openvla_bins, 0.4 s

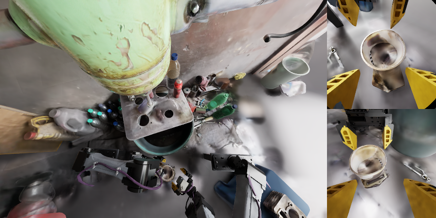R 97 472 657, -63 -27 73, 61 -75 25, 92. L -21 434 690, 64 60 48, -52 80 -31, 93. Camera 569, -3 -37 -93

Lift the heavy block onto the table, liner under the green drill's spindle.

125 135 137 133 122 128 255 129 129 131 128 130 131 255
